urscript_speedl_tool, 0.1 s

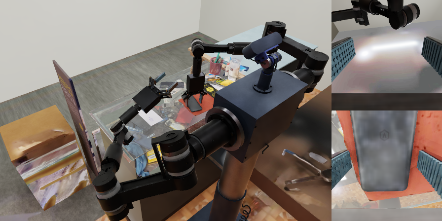R 166 969 1153, 0 100 0, 94 0 35, 82. L 24 683 1006, 73 -38 57, -64 -9 76, 82. Camera 985, 0 66 75, 100 0 0

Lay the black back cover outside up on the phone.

speedl(in_tool([0.000, 0.000, 0.000, 0.00, 0.00, 0.00]), a=5) # right
rq_move(0) # right
speedl(in_tool([0.000, 0.000, 0.000, 0.00, 0.00, 0.00]), a=5) # left
rq_move(0) # left
